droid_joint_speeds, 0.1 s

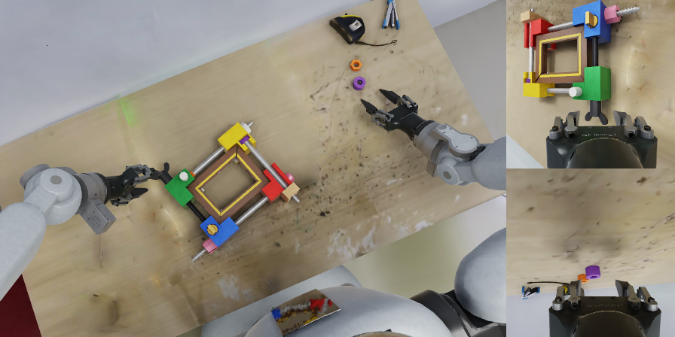R joints -29 18 -75 88 -96 -34 -9, 429 -415 46, 83 16 -54, -11 99 12, 55. L joints -10 -35 88 -89 25 -28 20, 444 158 94, 5 -50 -86, -27 82 -50, 55. Camera 145 41 1239, 20 -9 -98, -42 -91 0

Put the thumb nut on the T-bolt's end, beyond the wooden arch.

[-0.38, 0.04, 0.44, -0.09, -0.41, -0.01, -0.14, 0.45, 0.00, 0.00, 0.00, 0.00, 0.00, 0.00, 0.00, 0.45]
